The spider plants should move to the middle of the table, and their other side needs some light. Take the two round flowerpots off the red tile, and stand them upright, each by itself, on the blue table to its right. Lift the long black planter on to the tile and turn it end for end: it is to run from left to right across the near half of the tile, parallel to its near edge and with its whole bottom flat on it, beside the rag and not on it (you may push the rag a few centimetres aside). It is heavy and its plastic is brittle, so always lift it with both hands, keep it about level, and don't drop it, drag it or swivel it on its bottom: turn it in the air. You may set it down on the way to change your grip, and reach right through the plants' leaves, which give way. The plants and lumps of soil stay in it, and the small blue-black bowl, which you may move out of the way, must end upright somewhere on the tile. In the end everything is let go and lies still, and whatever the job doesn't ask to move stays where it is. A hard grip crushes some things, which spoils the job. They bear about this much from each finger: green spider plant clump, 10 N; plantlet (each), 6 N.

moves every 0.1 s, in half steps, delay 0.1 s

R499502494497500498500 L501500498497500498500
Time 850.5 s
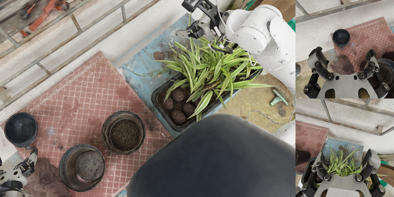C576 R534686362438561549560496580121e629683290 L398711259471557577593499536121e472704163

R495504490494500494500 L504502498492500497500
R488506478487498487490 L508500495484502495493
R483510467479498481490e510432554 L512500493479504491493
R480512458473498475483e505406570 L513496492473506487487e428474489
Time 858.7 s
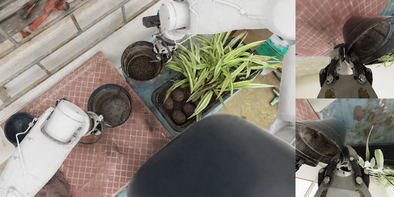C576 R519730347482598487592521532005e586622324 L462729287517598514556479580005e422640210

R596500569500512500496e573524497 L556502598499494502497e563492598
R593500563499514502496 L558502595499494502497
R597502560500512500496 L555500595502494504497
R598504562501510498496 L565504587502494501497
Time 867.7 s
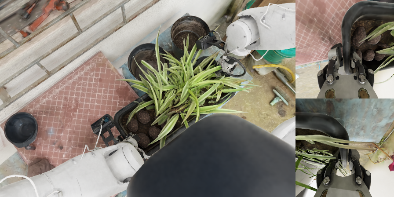C576 R569730326491597479582519555018e614607310 L483729270498593536581481555020e434614223

R422496440503510502490 L403494477502510501490e457476415
R424496437502512504490 L401494483502512501490e465478418
R427496436501516503490 L402496493501514498490
R428496434501518503490 L399494501503516499490
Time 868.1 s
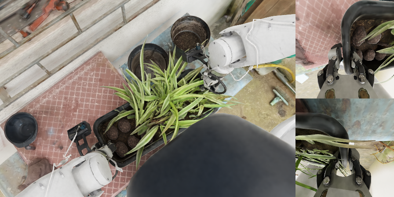C576 R554730313490598481587518546018e610608312 L465730264502594535587481546021e426610208

R429496433501518503490 L397492512503518502490
R430496431501520503490 L398492517503520502490
R431498429501522503490 L401492524504522501490e491500473
R431498426499522504490 L406492527504522501490e490510479
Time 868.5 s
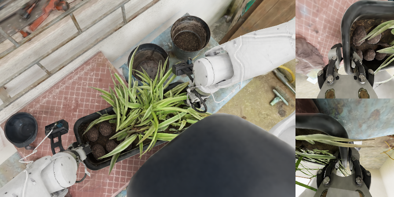C576 R542730299487598483593518532018e606613317 L445730264507594534593481532021e425606201

R433498428501522503490 L411494530503522499490
R431498426499522502490e418510523 L414496530503522499490
R430498428501522503490e403506518 L418494530504524501490
R429498430501522503490 L423494531504524501490
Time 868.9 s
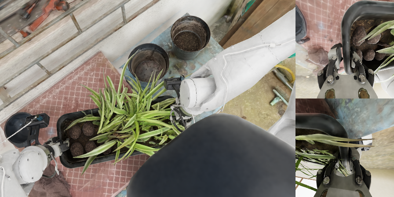C576 R529730284484598486598518513019e593618321 L428731268514593533597480515021e424609200

R430496431501520503490 L428494530502522501490
R428496434501520503490 L431494529502522501490e491534513
R440506449501514503490 L445500529504518501490e491536511
R452514464499510504490 L460506524506512499490
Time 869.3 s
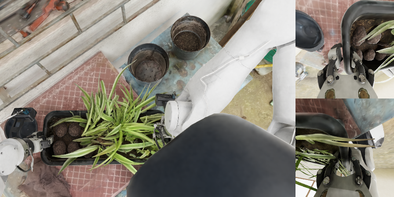C576 R517730271482598489598518498018e574620322 L414731272519594529598481499021e423614203

R474518481501506503490 L481512519503506499490
R487520494 L492512516
R492514502 L499504516
R493508503 L498500513
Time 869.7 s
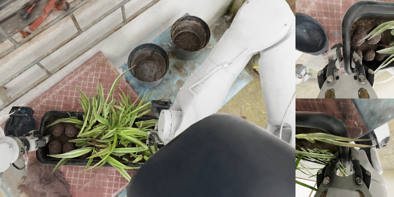C576 R513734267481598490598518495017e566624322 L410735273520594529598481495021e422619205

R494502501 L502498508
R496500499 L501498506
R496498499 L501498506
R496498499 L501498506
R496498499 L501498506
R496498499 L502498504
R496498499 L502498504
R496498499 L502498504
R496502499 L502498504
R497504501 L502498504
R497504501499500502519 L502498504501500498517
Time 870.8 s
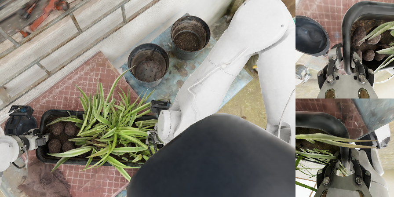C576 R512735267481598490598519495017e565625322 L410735274520593530598481495020e422619206

R497502501500500500519 L502498504501500498517
R499500502500500500516 L502498501501500498514
L495502497
R505504503 L495502497
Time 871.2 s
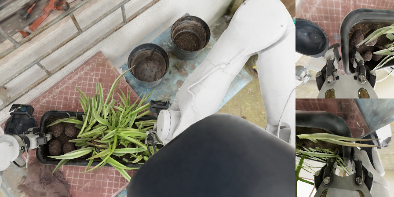C576 R511735267480597490598520495036e565625322 L411735275521593531598480494035e422619206

R506504502 L496502495
R504502501 L498502496
R504492501 L496492495
R506482502 L497482493
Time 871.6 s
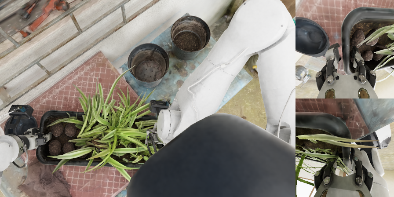C576 R512735267480598490598519495036e566625322 L411735275521593531598480495035e422619205

R507458504 L490458489
R510438507 L488442482
R505428518501490503500 L490430475497490501500
R500426526501480503500 L497426467494482501500
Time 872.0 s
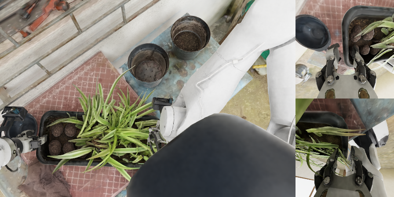C576 R514727268482598489598518496036e571619322 L409727271520593530598480496035e422614200

R482452538502466504500 L515452467487468501500e502464446
R468482546504454505500 L530482469483458501500e502478461
R463498550503454502500 L545496472485456497500
R466500545502454501500e477488492 L542496472485456497500
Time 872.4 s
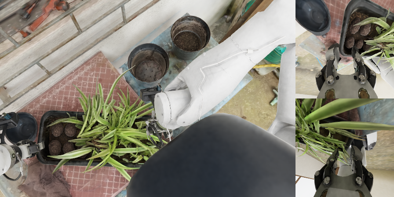C576 R511719276484598485595519525036e577614321 L412720264512596524595482524035e422607192

R465502539502452501500e460472484 L540498471486454496500
R466502542503450499500 L539500473489454495500
R463504535503452499500 L537502479492452495500
R460506532502452501500e439480477 L538500482494452494500e489516466
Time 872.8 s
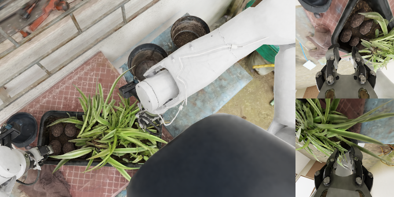C576 R504719283489598481579520558036e571612319 L420720258508598518580483558035e423605188

R460508524502450501500e434484474 L537500483498452496500e485524457
R458506528504450501500 L539504487500452493500
R456506519503452499500 L540506486500454493500
R457508515501452498500 L536504485500452493500
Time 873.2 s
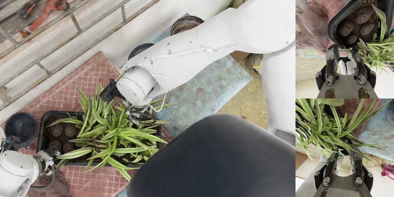C576 R495720288496598478552520583036e559610314 L427721254505598518552482583035e421609181

R457508515501450498500 L536504485500454493500
R457510515503452499500 L535504487502454494500
R464508512503460499500 L532504487501462496500
R470508509500466500500 L526504489499470494500
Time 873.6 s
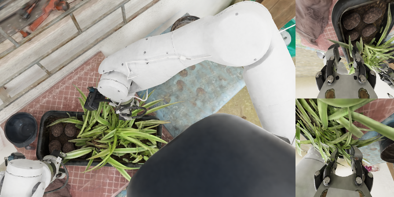C576 R487721291504598479520520596036e547612310 L433721251502598520519480596036e419614175

R480506506500478500500 L519502493499480497500e503488507
R488504504500488500500 L511500498501488498500e505482510
R494502501500494500500
hold
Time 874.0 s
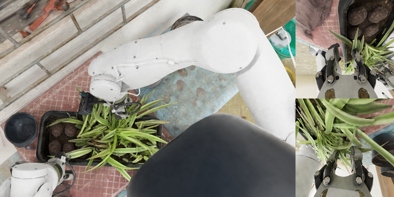C576 R483721292507598480506520598036e543614308 L437722250502598520505480598035e419613175

hold
hold
R502506497 L501504498
R502510497501498498500 L501510498499498502500
R502514497 L502514497
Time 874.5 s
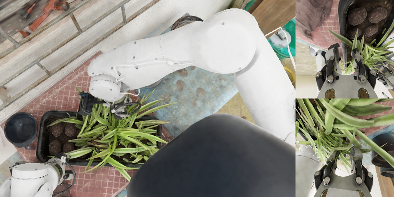C576 R483722292507598480505519598036e542615307 L436722250501598520505480598035e419613175

R502514497501498498500 L505512496
R501510498 L502508497e503488514
R501510498500498500505 L501510498e504488517
R500512500500500500505 L500510500
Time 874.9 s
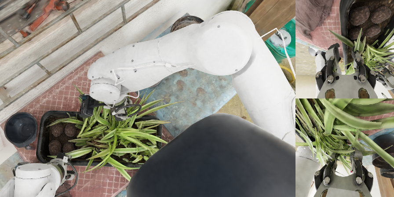C576 R484724291508598481504519598037e541616307 L437724250501598520505480598035e419613178

R501514498 L500512500
R501514498 L500514500
R501514498 L500512500
R501512498 L499512502
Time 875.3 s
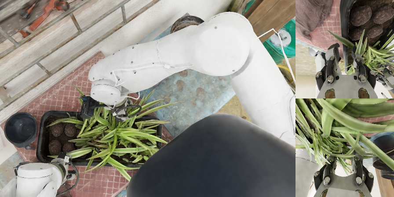C576 R484727291508598481504519598041e541617307 L437727250501598519504481598035e419613180

R501512498 L499512502
R503514499 L499512502
R503512499 L501510503
R501510498 L501510503
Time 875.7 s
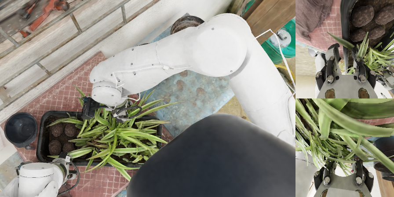C576 R484729290508598481504519598041e540619307 L437729250501598519505481598036e419613181

R501512498 L501510503
R501514498 L499512502
R501514498 L498512503
R501514498 L498514503
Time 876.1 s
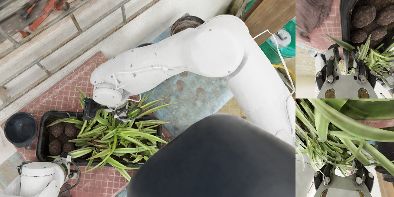C576 R484731290508598481504519598041e540620307 L437731250501598519504481598036e419614183

R501514498 L499512504
R502514497 L501512503
R501512498 L501512503
R501512498 L501512503
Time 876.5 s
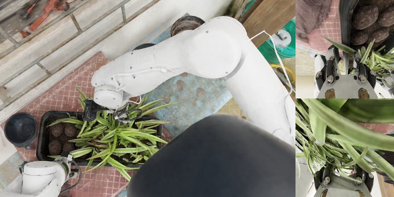C576 R484734289508598481504519598041e539621307 L437733251501598519504481598036e418615184

R501512498 L501512503
R501514498 L498512503
R503514499 L498512503
R503510499 L501508503
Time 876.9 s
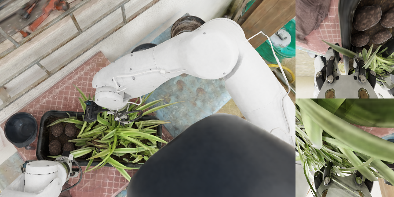C576 R484736289508598481504519598041e538623307 L437736251501598519504481598036e418617186

R501504498501498498460 L502504501499498502465
R500502500500498500460 L499500502499498502465
R500500500500500500474 L502500501500500500479
R501502503500500500483 L503500499501500498484
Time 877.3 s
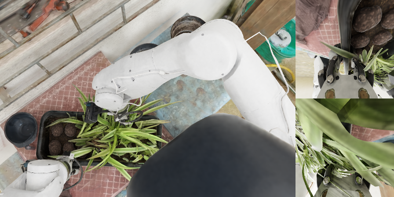C576 R485737288508598481503519598017e538623307 L437736251500598519504481598018e418617187

R501502503500500500483 L503500499501500498484
R501502503500500500483 L501500498498500499484
hold
hold
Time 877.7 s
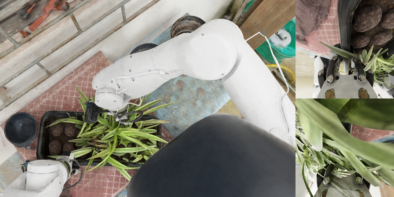C576 R485737288508598481503519598017e538623307 L437736251500598519504481598018e418617187

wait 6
R502490501 L500488500
R501478498 L500478500
R503462495503508499490 L493462510503506502490
R502450497502514501490 L483452522505512503490
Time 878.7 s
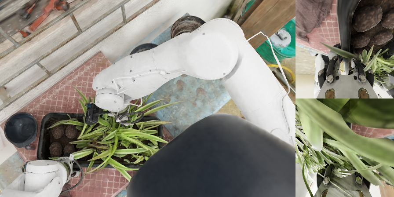C576 R486735287509598480504520598018e539622307 L438734250502599516505483599018e418616186

R505462489501522503490 L477464532505520503490
R509480482502528501490 L476480537505528503490
R509490475502530501490 L477490540505530503490
R510490473501532503490 L478492541505532503490
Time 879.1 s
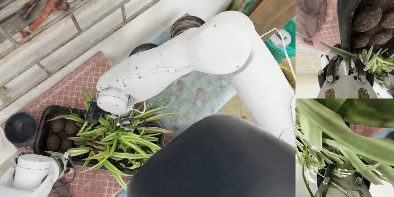C576 R488730283506598480520519596018e542617308 L435730254505598517520482596018e419613187

R509492472501532503490 L482492543503532502490
R505492470499532502490 L484494542503532502490
R504492469499530502490 L484494542503532502490
R502492468499530502490 L487496542503532502490
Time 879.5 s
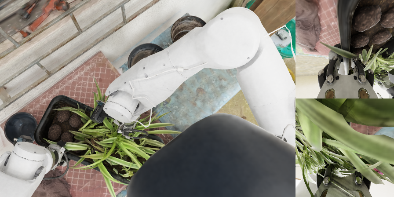C576 R491730277501598479542519589018e546617311 L432729260509598516542482589018e421612194

R500492467501532503490 L492496542503532502490e507506533
R497494465501532503490 L493496543503532502490e505508532
R494492465499530502490 L496496543503532502490
R492492464499532502490 L498494544503532502490
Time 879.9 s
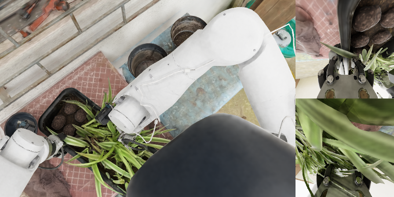C576 R492730270496598481561518577018e548619313 L431729267512598514561482577018e423612201

R491492466498532503490e495496497 L502494544503534502490
R489492466498530503490e487486487 L505494544503534502490
R488492471502530501490 L508494546504532501490
R484492470501530503490 L510494547504534501490
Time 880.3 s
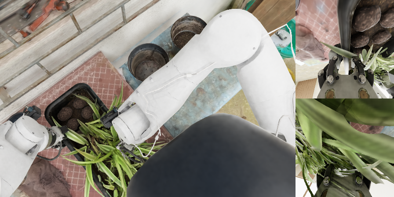C576 R491730263492598481578518560018e547621313 L432729274515598511577482561018e425613209

R482494469501530503490 L512494544502534501490
R480494468501532503490e475482476 L516494541502534501490
R479494470501532503490e474480474 L519494541504534501490e510518528
R479492474502530504490 L522494543504534501490e510520525
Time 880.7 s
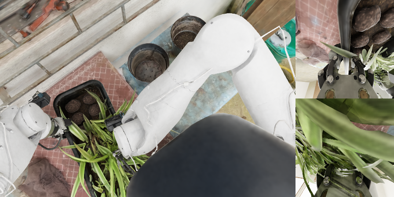C576 R490730256488598484590518540018e543621310 L434729280517598507589482541018e429615217

R475492476502530504490 L525494542503534499490
R474492474501530503490 L527494536503534499490
R471494474499532504490 L528494535503534499490
R469494475499532504490 L528494535503534499490
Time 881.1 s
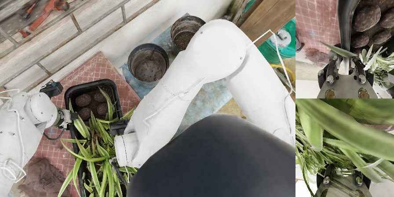C576 R487730250485598488597517519018e538621306 L439729287518598503596482520018e432618223

R468494477501532503490 L530496531503534499490
R466494478501532503490 L532496528503534499490
R465494480502532504490 L536494526502534501490
R463494480501532506490 L537494524502534501490
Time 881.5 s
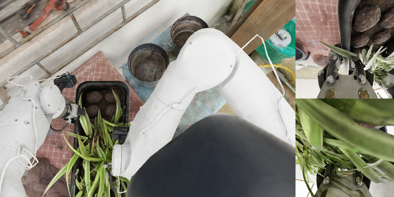C576 R483730245483598492598517497018e533623303 L444729291519598500598481497018e436621228

R462492482499532504490e487544498 L538496522503534499490e512514518
R462492485501532503490e488556504 L539496521501534498490e512516515
R460494484498536503490 L542498516501534498490
R460494484499534504490 L543498511501534498490
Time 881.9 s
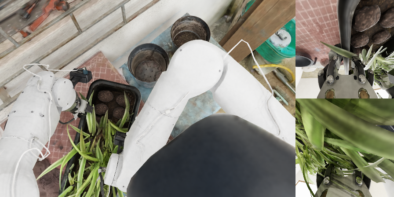C576 R478731241481598497595518475018e530631301 L451729295518598495595482474018e440623233

R459494490501534503490e487550491 L543496511501534498490
R458494494501534503490e490560493 L545496512503534499490
R458494492499536504490 L546496506501534498490
R458494494499534504490 L548496503501534498490
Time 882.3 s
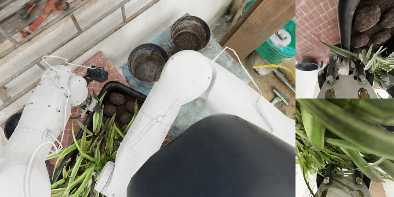C576 R473731237481598501587518454018e527640298 L459730296516598492587482453018e444624236

R460492500501534503490e491546485 L547496502501534498490
R457492503501536503490e493556486 L547496502501536498490e512504510
R460494503499534504490 L545498496501534498490e511506509
R465496503501530503490 L544500491499530497490
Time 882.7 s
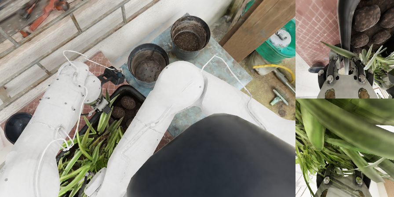C576 R467731236481598506574518435018e524649294 L467730296514598489573482434018e447624239

R471506508501524503490e496536483 L537510495499524497490
R475514510501518503490e502542489 L525518497500518500490
R483518508501510503490 L518524498501510498490
R488518507 L511522498
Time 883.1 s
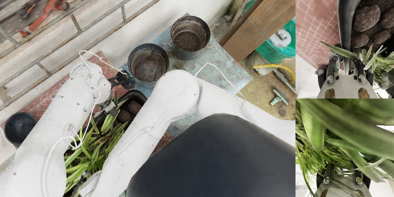C576 R463734236482598508564518426018e523655291 L472732295512598487564482425018e450626241

R487510508 L507516500
R487504508 L504510501
R487498508e504512501 L504504501
R488496507e504512501 L506502499
